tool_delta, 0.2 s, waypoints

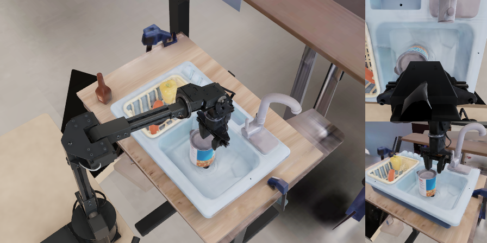R 64 830 539, 0 100 0, 64 0 -77, 28. Camera 943, 0 82 58, 100 0 0

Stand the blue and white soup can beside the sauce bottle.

R499500505500499500501
